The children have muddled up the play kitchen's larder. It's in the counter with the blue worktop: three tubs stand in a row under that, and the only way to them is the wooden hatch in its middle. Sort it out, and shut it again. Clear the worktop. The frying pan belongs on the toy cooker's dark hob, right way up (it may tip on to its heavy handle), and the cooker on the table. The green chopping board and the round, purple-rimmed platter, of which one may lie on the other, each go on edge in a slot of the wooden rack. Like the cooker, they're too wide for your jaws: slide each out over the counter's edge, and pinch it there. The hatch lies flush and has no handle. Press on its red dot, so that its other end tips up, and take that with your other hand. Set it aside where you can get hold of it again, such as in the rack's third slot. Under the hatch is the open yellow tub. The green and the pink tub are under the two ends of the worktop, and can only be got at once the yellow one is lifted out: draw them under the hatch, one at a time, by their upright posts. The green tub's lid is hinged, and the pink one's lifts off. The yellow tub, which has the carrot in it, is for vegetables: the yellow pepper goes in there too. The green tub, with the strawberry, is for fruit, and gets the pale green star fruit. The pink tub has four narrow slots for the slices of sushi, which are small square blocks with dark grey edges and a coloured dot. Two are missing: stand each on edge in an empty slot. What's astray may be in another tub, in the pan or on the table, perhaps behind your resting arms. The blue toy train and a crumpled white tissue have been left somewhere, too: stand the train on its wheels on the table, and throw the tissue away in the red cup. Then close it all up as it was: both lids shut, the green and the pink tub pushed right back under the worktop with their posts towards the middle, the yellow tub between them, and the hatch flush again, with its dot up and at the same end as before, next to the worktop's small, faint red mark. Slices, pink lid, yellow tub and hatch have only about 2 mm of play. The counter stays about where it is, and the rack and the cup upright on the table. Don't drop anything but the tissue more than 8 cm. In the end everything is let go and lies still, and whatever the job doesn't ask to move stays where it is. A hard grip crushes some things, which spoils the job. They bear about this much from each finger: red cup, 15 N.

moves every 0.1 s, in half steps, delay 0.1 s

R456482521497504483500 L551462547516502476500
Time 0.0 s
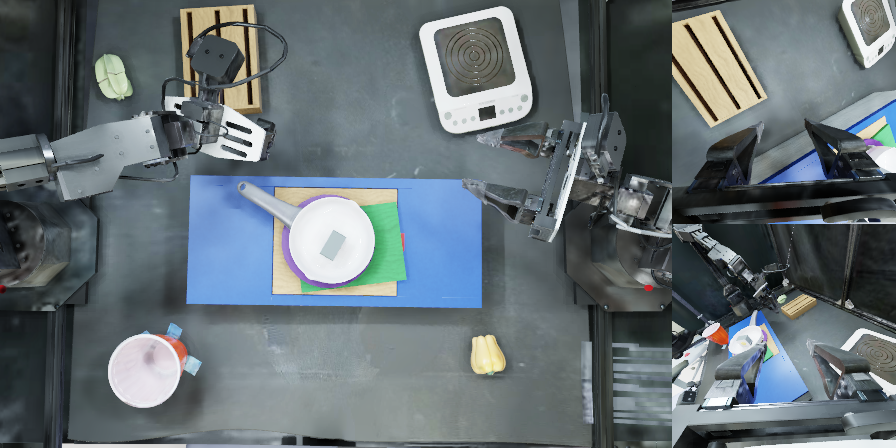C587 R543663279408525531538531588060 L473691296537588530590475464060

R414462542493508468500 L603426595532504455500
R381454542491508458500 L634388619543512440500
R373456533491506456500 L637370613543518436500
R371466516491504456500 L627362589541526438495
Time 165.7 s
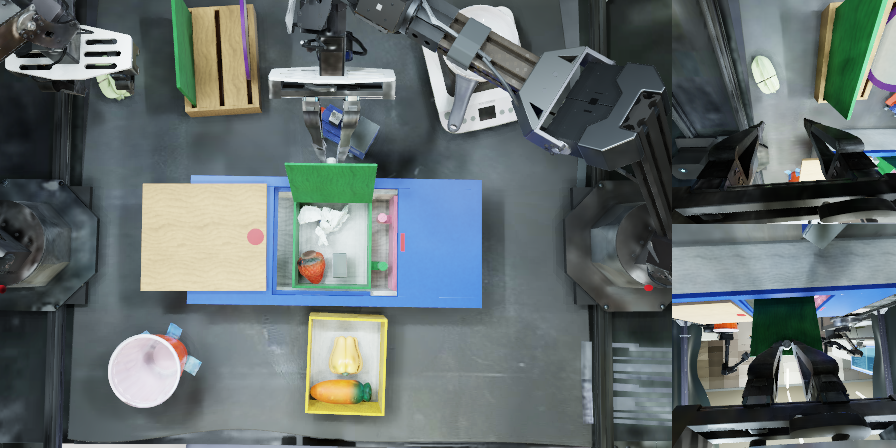C587 R501670277500558418600498498013 L424683306500600500600500496056

R501496504 L560464409500590500500
R501496504 L558464411500590500495
R501496504 L560462409500592500500
R501496504 L560464411500590500500
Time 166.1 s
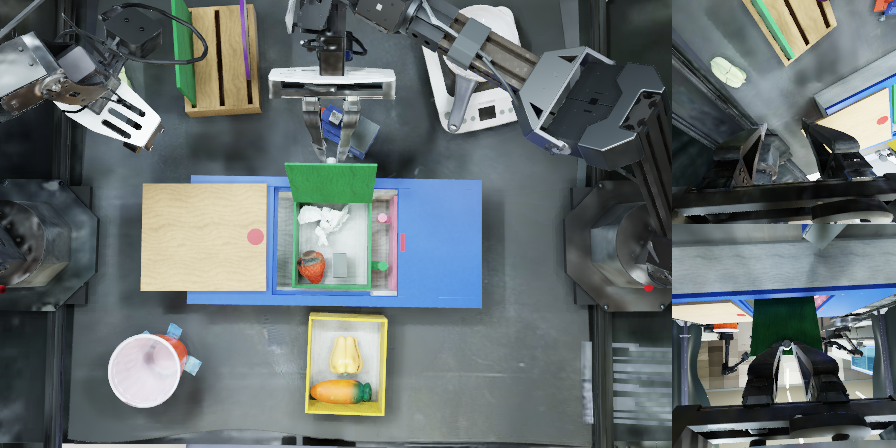C587 R501670277500558418600498498013 L434677290500600499582500443050

R501496504 L562466413500590498500
R501496504 L565470418500590498494
R501496504 L567476420500590500494
R499496504 L570486423500590502494
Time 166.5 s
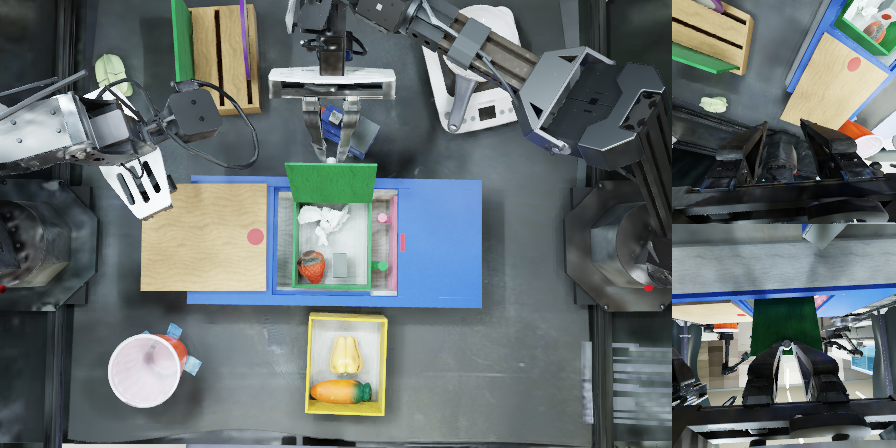C587 R501670277500558418600498498013 L445672275500600500538500408045

R501496504 L573490427500590500500
R499496504 L579496430495590495500
R499496504 L585500431488588488500
R501496504 L592508437484586485500
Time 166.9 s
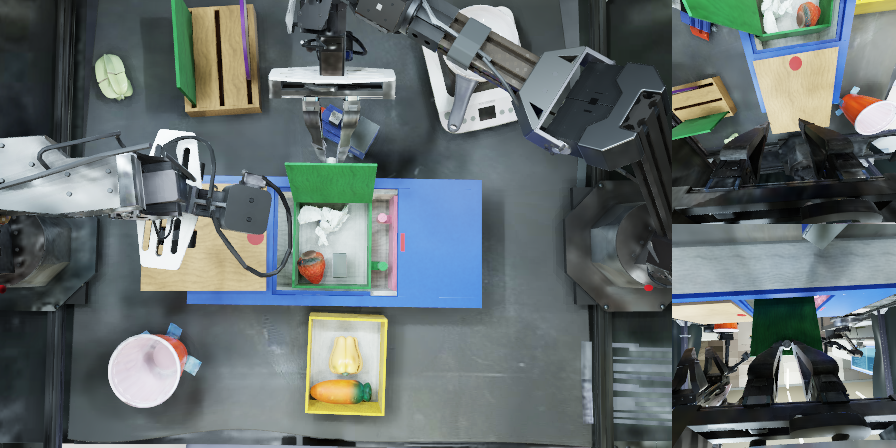C587 R501670277500558418600498498013 L458670263501600498482498402041

R502496502 L598514440481584482500
R501496504 L601520442481584482494
R501496504 L603526447478584484494
R501496504 L604530449478584484495
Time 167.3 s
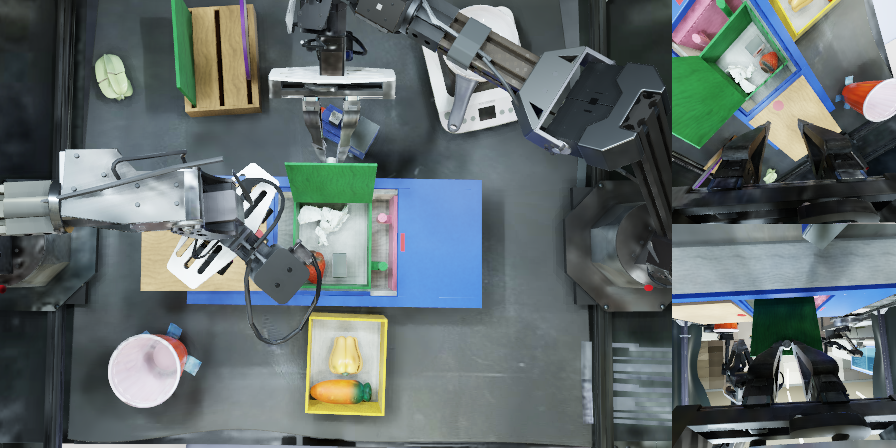C587 R501671277500558418600498498013 L474674255505599485433493426037

R501496504 L606530451478584484500
R501496504 L606530453479584482500
R501496504 L606530451478584484500
R501496504 L586536460482570487500
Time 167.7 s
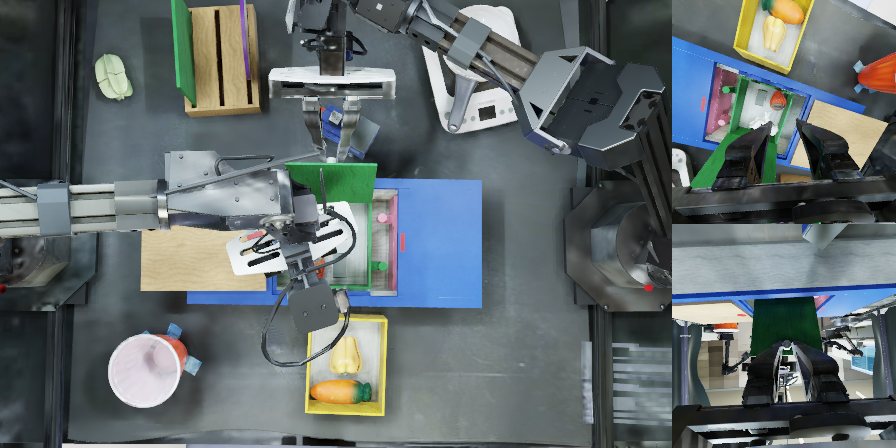C587 R501671277500558418600498498013 L493681248503596471404495473034

R501496504 L568544469484558489500
R499496504 L539556484489534492500
R501496504 L520566501495512495500
R501496504 L510540504
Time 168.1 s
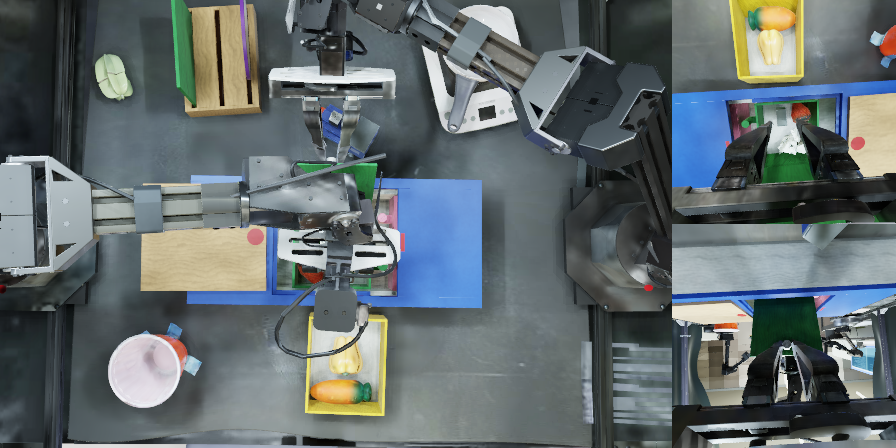C587 R501671277500558418600498498013 L504691245498594465400499504034

R501496504 L500516502
R501496504 L496500499
R499496504 L494498497
R501496504 L494496499
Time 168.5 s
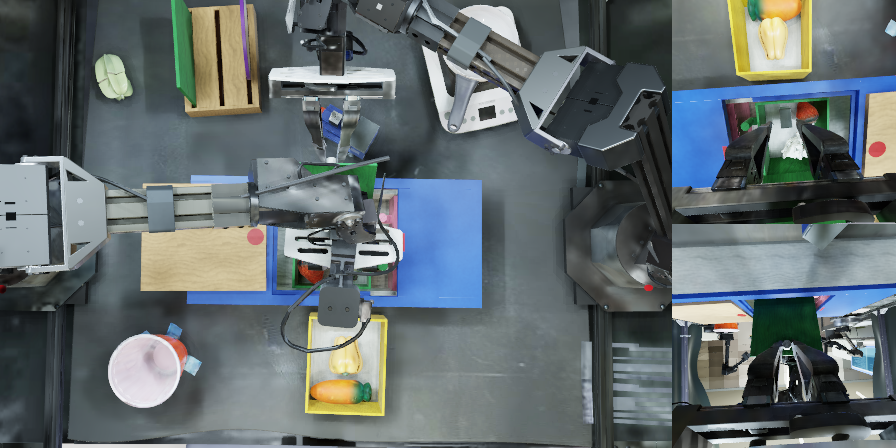C587 R501671277499558418600498498013 L505695246499594465400500505034

R501498504 L494496499
R501496504 L494496497
L494496497
R501496504 L494494499
L496494499
R501496504 L498492500
L496494497
L498492498
L498492498
L498492500
L496494497
L496494497
L498492500
L498492502
L498492502
L500492498
L498492500
L500492500
L500492500
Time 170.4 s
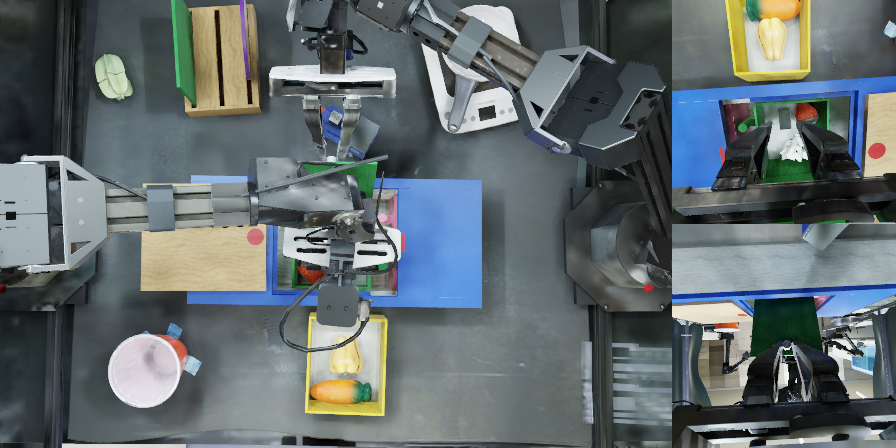C587 R501670278499557418600498497013 L504696245498593464400499504034

L498492500
L498498500
L498504500
L500504500
L500504500
L498508500498498500500
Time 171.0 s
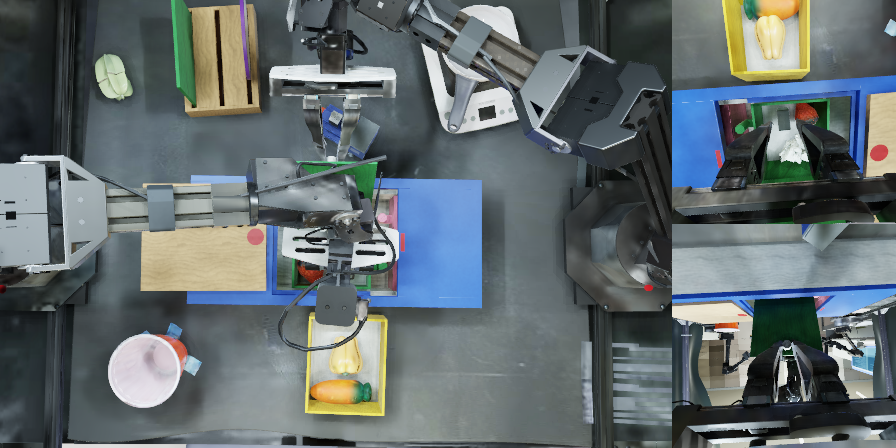C587 R501670278499557418600498497013 L504697245498593464400499505034

L498508500
L498510500
L500514498
L500512498
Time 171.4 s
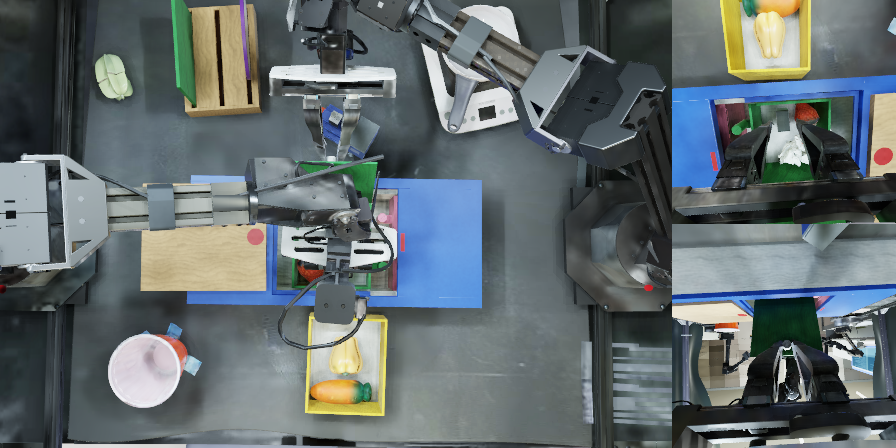C587 R501670278499557418600498497013 L503699245498593463400500504034

L498516498
L498520500
L498520498
L498520500
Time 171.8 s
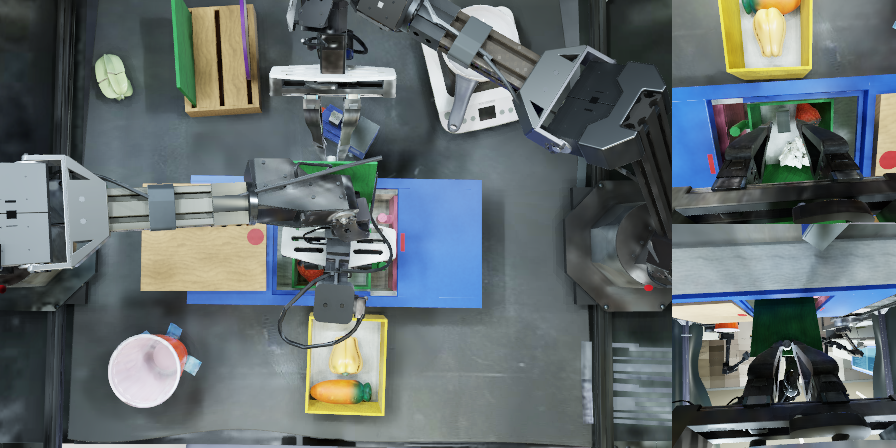C587 R501670278499557418600498497013 L503700245499593463400501504034

L500522500
L498522498
L498520500
L498520498
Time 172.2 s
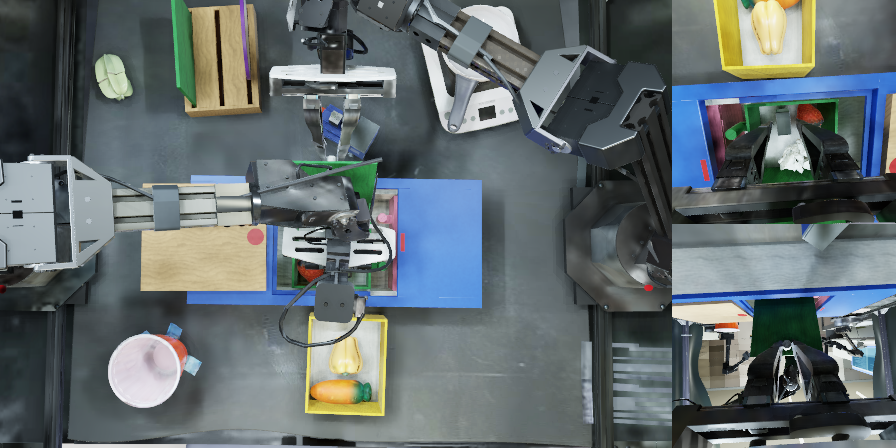C587 R501670278499557418600498497013 L504703245499593463400501504034

L498518498
L496516497
L496514499
L494512497
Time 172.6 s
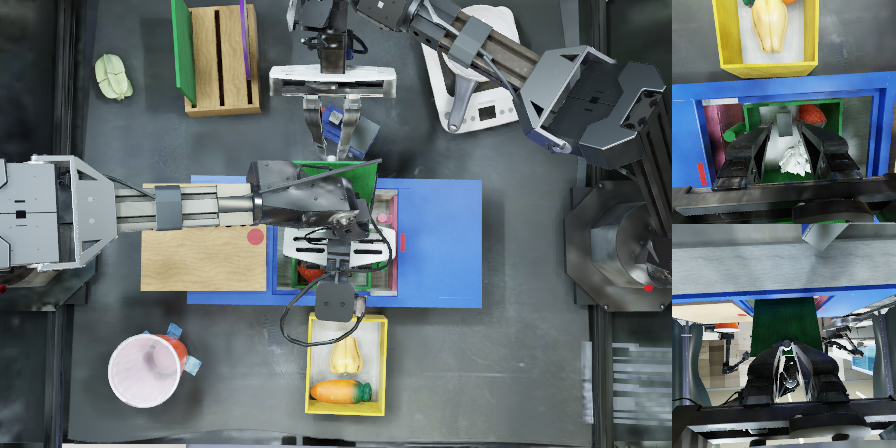C587 R501670278499557418600498497013 L504704245500593463400501503033

L494510497
L496510499
L494512499
L494512499
L496510499
L496510499
L496510499
L496510499
L496510499
L496510499
L496510499
L500500500500500500500
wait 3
L502504500500500500494
L502506500500498500494
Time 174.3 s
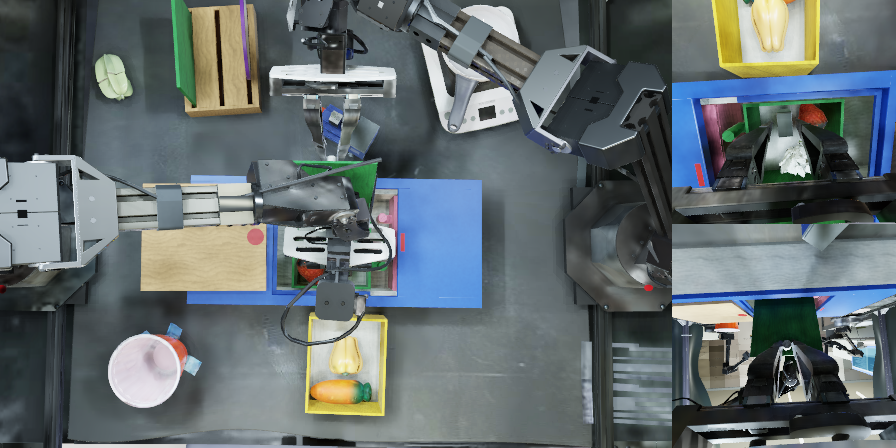C587 R501670278499557418600498497013 L504704246500593463400501503032

L502508500500498502494
L502508498
L502504498500496500474
L504500499500498500476
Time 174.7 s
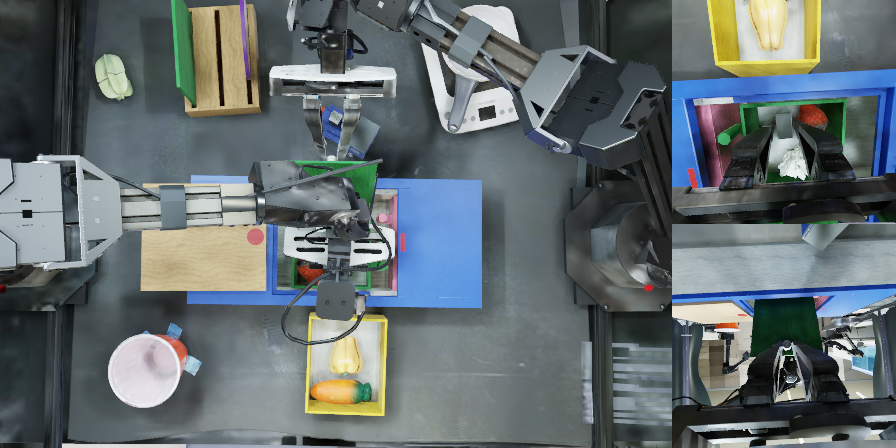C587 R501670278499557418600498497013 L504706246499593463400500503022

L504500499500498500481
L504498499500498500481
L504500501500498500481
L504498499
L504498499
L504468499
L504440499
L510412500
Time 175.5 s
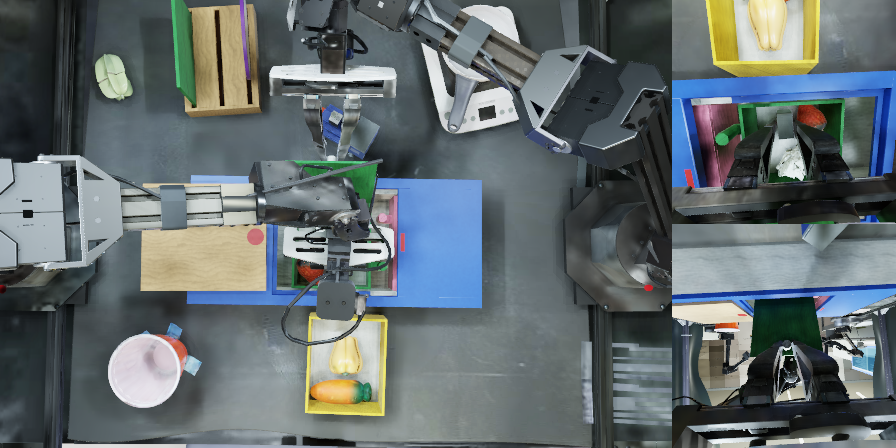C587 R501670278499557418600498497013 L503705245497593463400498502020

L514394500501498494490
R499502496 L523386498501474492490
R499504494 L529384495502450490490
R499504492 L540390493502436490490
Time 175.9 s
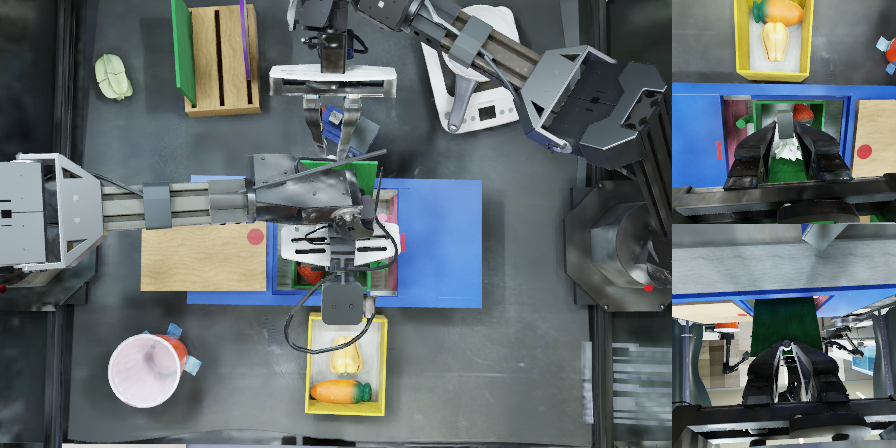C587 R501670278499557418600498497013 L504692246499593463400496492020

R500504490 L548394492502432490490
R500504490 L556414491502432490490
R499504492 L561430490504432489490
R498504489 L568448492504432489490
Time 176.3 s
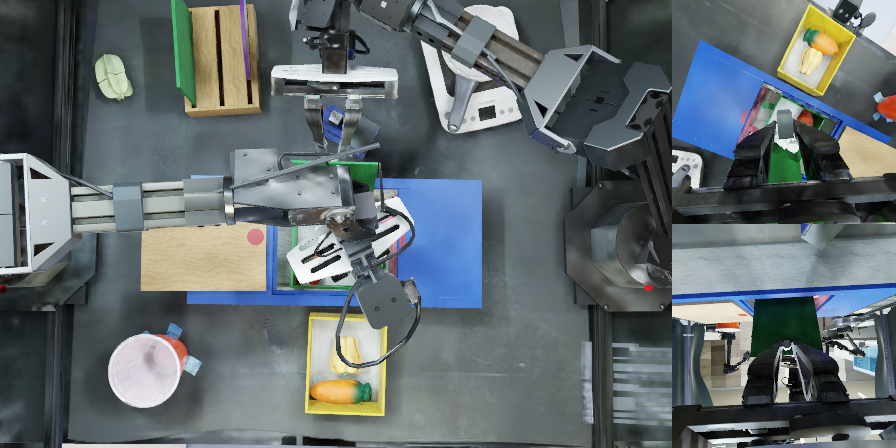C587 R501670278498557418600498496013 L510680246514593467414495449020

R497506491 L574458493504432489490
R498506489 L578470495502432490490
R498504489 L580482496501430492490
R499506492 L580482498504430490490
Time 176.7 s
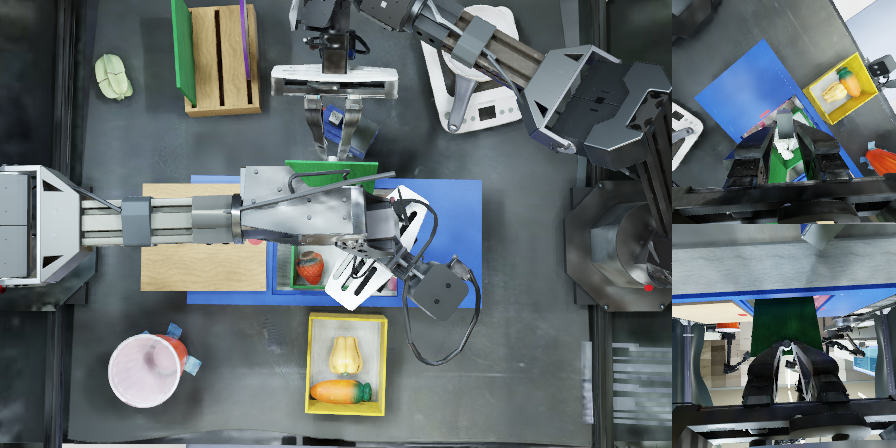C587 R501670278498558418600499496013 L521676247528594479446497416020

R499506492 L580480496504432490490
R499504492 L572486494503438492490
R498504489 L562494494503442492490
R498504489 L545506496505466493490
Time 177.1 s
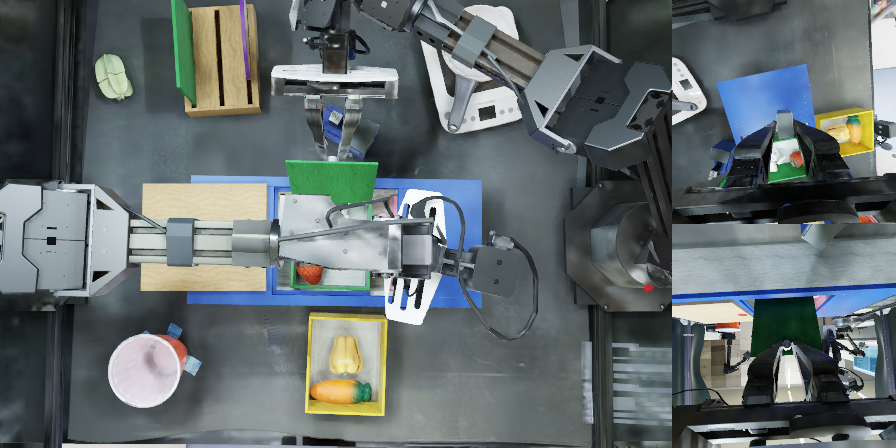C587 R501670278498558418600499496013 L533676248534594494487498401020

R497504491 L534514494503488492490
R499504492 L526524492503498492490
R498504489 L520526491501500492490
R498506489 L514516492501500494490
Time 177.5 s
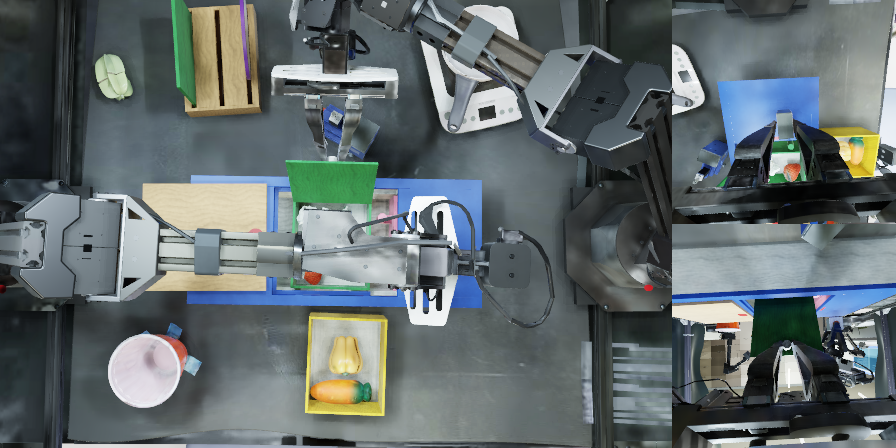C587 R501670278498558418600499496013 L537682248535594499497499400020

R497506491 L508504491
R497504491 L506494491
R498506489 L505492493
R497504491 L505492493
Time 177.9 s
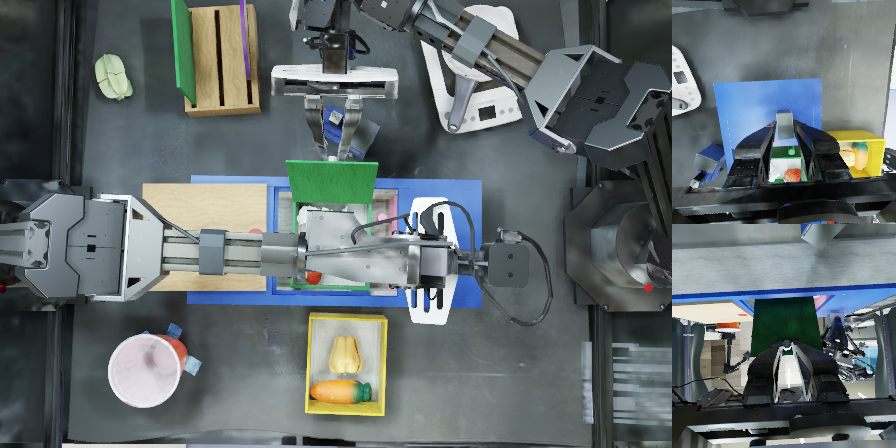C587 R501670278498558418600499496013 L538685248535594499497499400020

R497504491 L506488491
R498506489 L505488493
R497504491 L505488493
R497504491 L506490491
R497504491 L506490491
R498506489 L506488491
R497504491 L506488491
R498504489 L505488493
R497504491 L505488493
R497504491 L503490492
R497504491 L503490492
R498506489 L503490494
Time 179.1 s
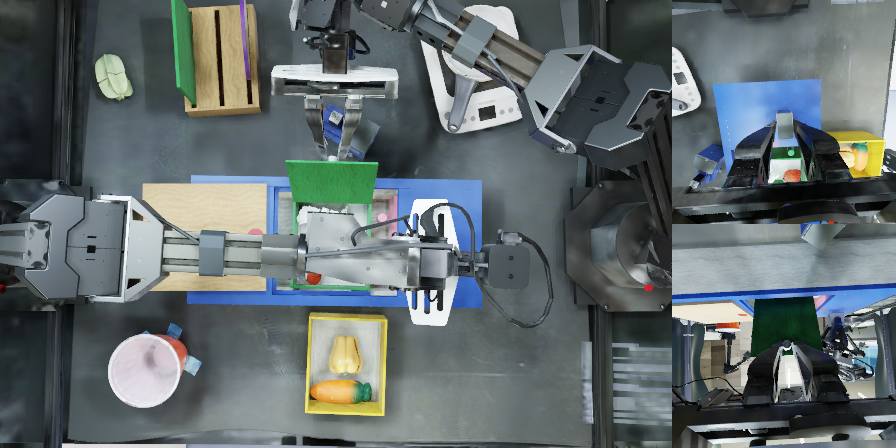C587 R501670278498558418600499496013 L538685248536593499497500400020

R498504489 L503490494
R498506489 L503492494
R497506491 L503490494
R497504491 L503490496
R497504491 L503490494
R497504491 L503492496
R497504491 L503490496
R497506491 L503492496
R497504491 L502498498
R497504491 L502502498
R497504491 L498508498
R497504491 L498508498
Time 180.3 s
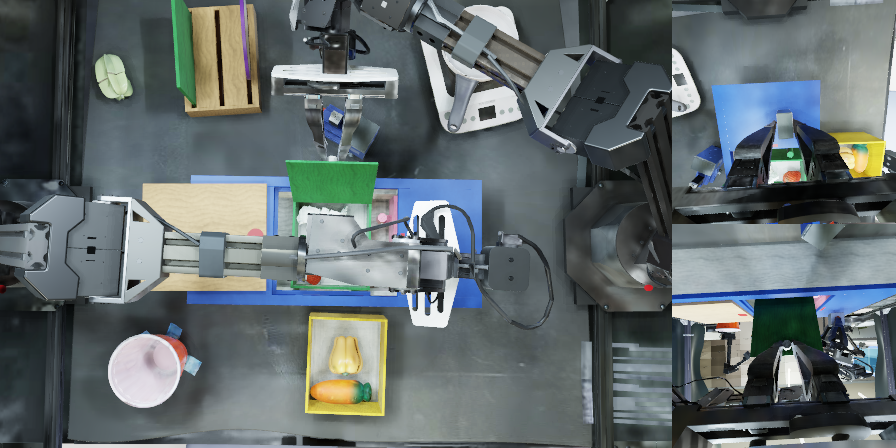C587 R501670278498558418600499496013 L539685247537593499497500400020

R497504491 L498510498
R497504491 L500500500
R497504491 L500500500
R497504491
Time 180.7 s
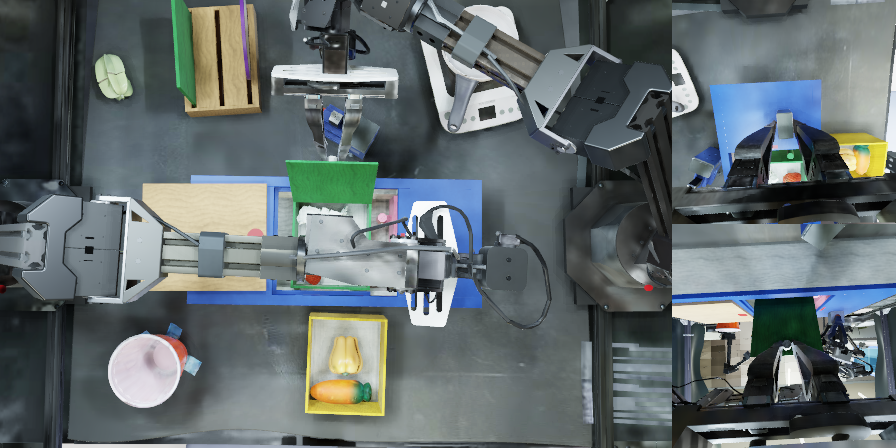C587 R501670278498558418600499496013 L539686247537593499497500400020

R497506491
R497504491 L500504500
R497504491 L500504500
R497504491 L498504500500500500521
R497506491 L500502500500500500521
R497504491 L498502500500500502517
R498504489
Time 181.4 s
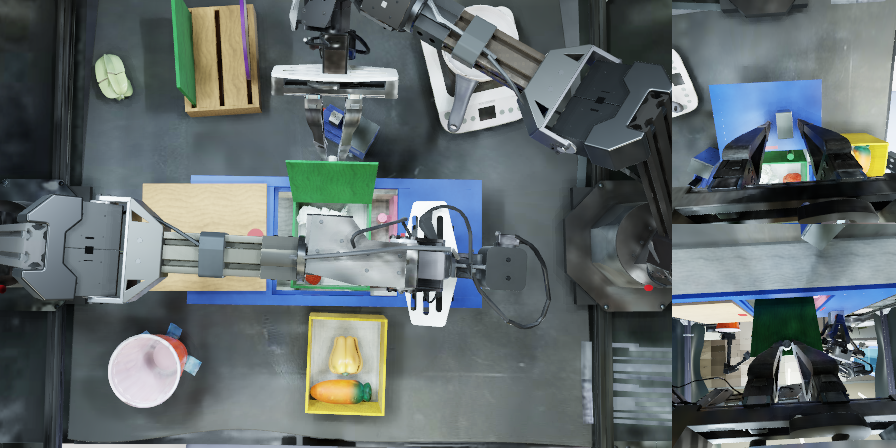C587 R501670278498558418600499496013 L539687247537593499497500400039

R499504492
R497504491
R497504491
R498504489 L498464500
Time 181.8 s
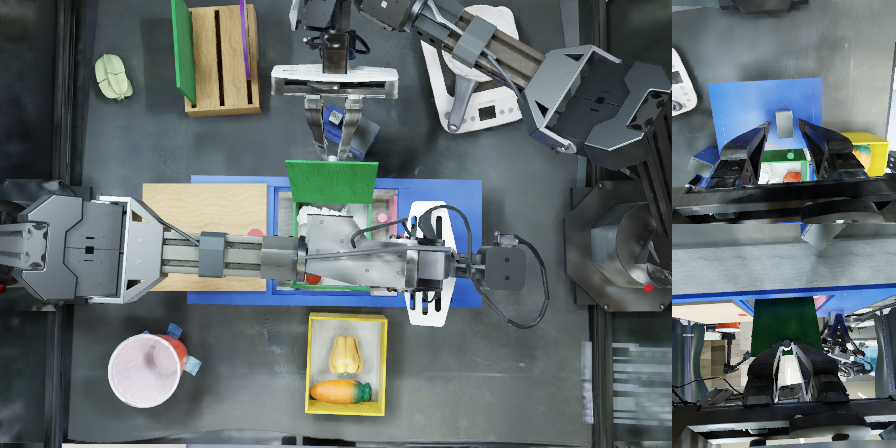C587 R501670278498558418600499496013 L538687247536593499497500400040

R497504491 L492428501
R497504491 L480420501502510500500
R498504489 L467422502504520503500
R498504489 L453442502507540507500
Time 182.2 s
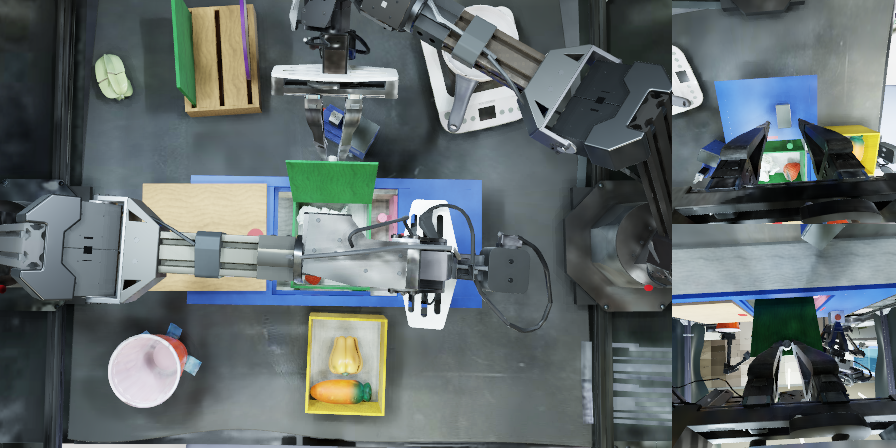C587 R501670278498558418600499496013 L536681247533594498494500400040

R497506491 L442460506510554512500
R497504491 L432482508509560518500
R497504491 L427496512511560520500
R497504491 L426498518511560520496
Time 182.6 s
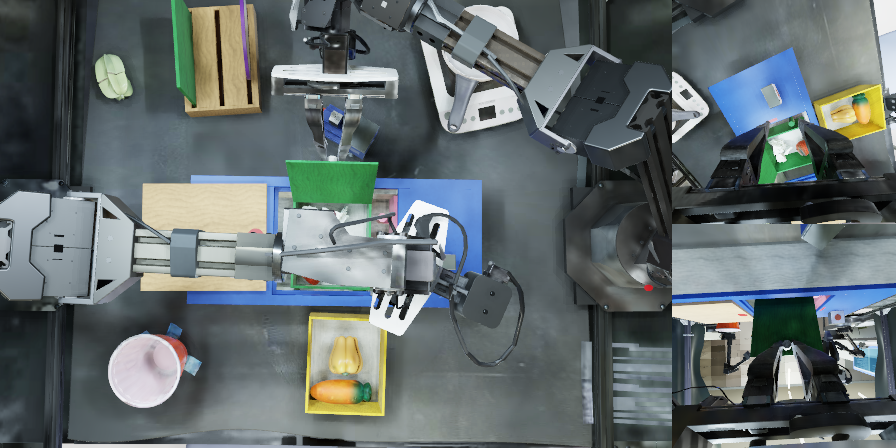C587 R501670278498558418600499496013 L527677246524597494459505409040

R497504491 L426500518511560520500
R498504489 L428502518510560522500
R497504491 L430502516510560522500
R497504491 L425510526515558521500
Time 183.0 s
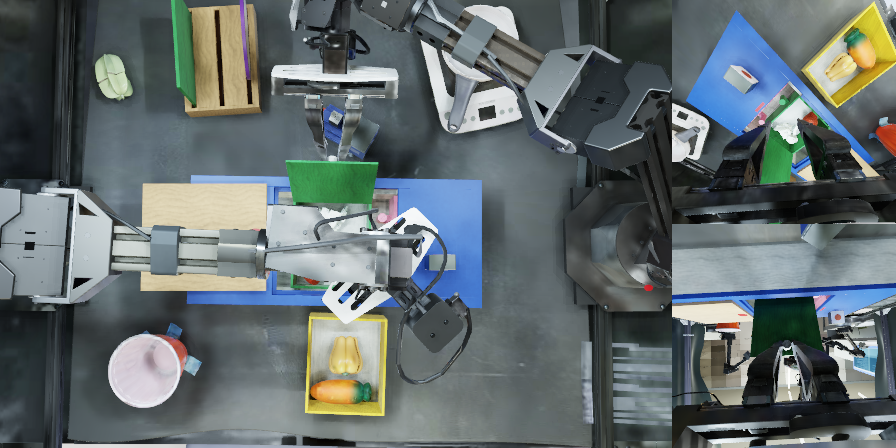C587 R501670278498558418600499496013 L515678247509599495426503433037

R499504492 L417518532521554520500
R497504491 L422528539524550516500
R497504491 L430538541526548515500
R497504491 L452552530517530509500
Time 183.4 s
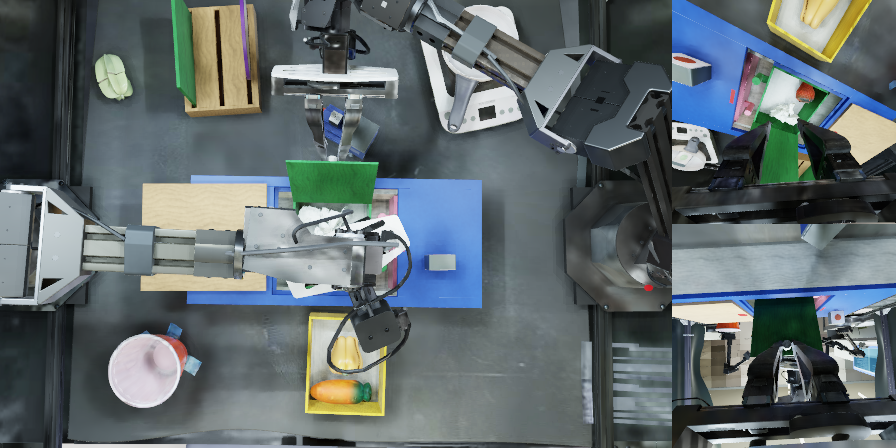C587 R501670278498558418600499496013 L503683253497600506408500461037

R499504492 L470562521508514503500
R499504492 L484542511
R499504492 L489518506
R499504492 L491504505
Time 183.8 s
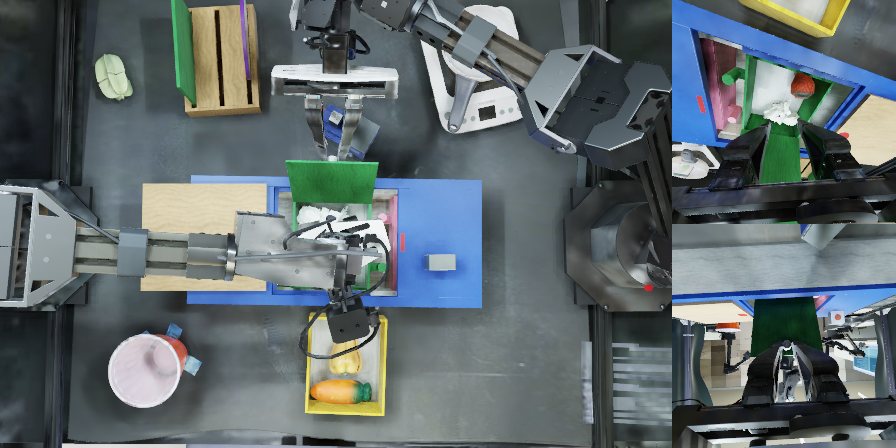C587 R501670278498558418600499496013 L499692256496599512404500470037

R499504492 L491500505
R499504492 L491498505
R499502494 L491498505
R499504494 L491498505
R499504494 L491498505
R497502493 L491498505
R499502494 L493498505
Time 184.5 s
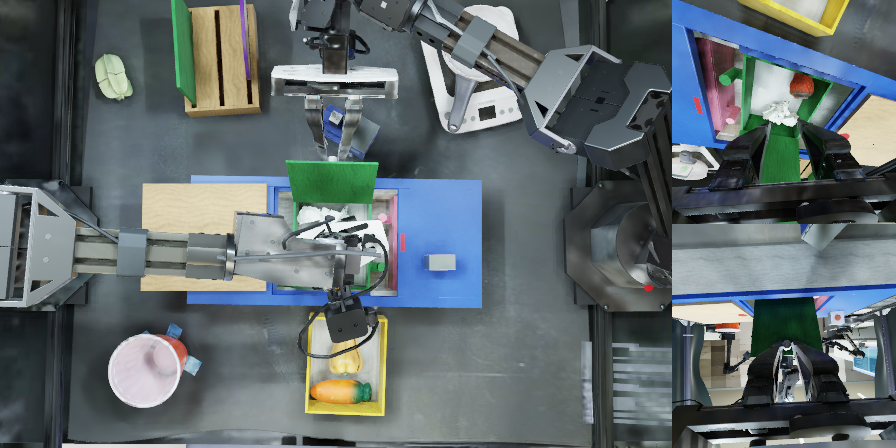C587 R501670278498558418600499496013 L498692256496599512404500471037

R499502494 L495500503
R499504492
R497504493
R497502493 L501500504
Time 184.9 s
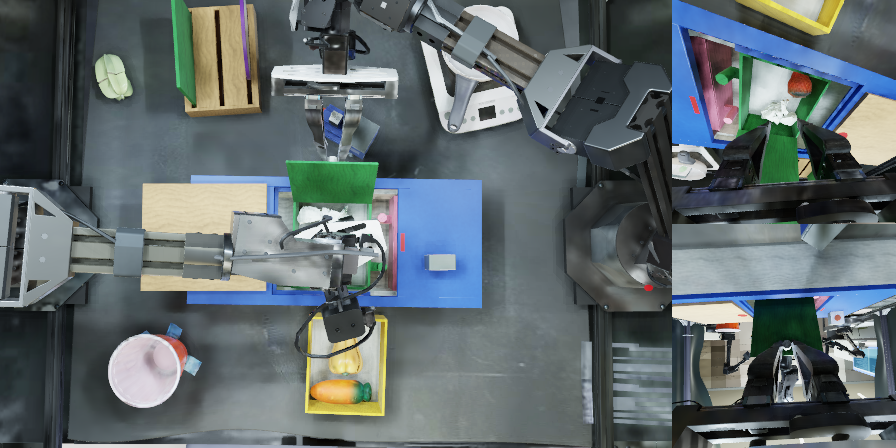C587 R501671278498558418600499496013 L498692256496599512404499471037

R499500492 L501498504
R499502494 L501498504
R497502493 L501498504
R499502494
R499500494
R497502493
R497500491
R499502494
R499502494
R499502494
R497500493
R497502493 L499518496500498500493
R499502494 L499534492500498500493
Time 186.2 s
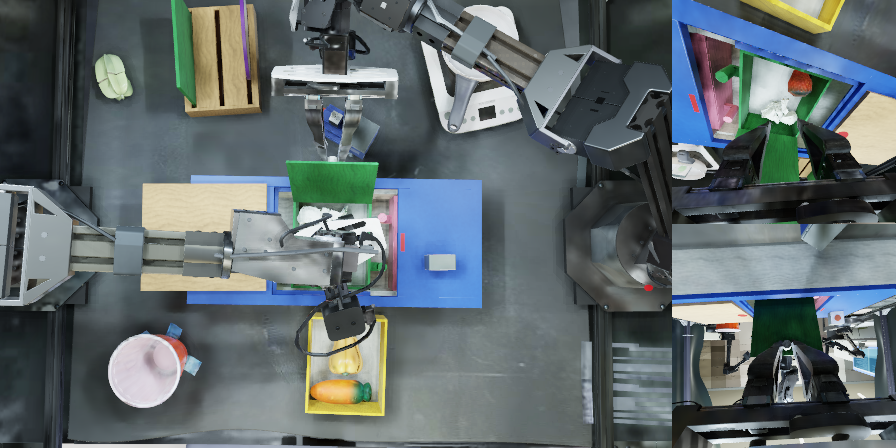C587 R501671278498558418600499496013 L498692257496599512404499471035

R497500493 L497550491
R497502493 L495560493
R497502493 L495568493
R499502494 L493570493
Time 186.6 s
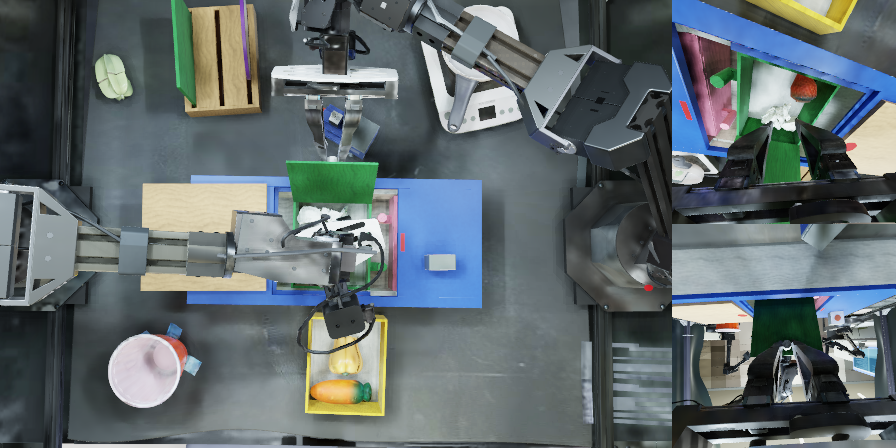C587 R501671278498558418600499496013 L498697256498599512405501470030

R499502494 L493554495
R499500494 L493534493
R499502494 L493522495501500504470
R497502493 L493520493501502504470
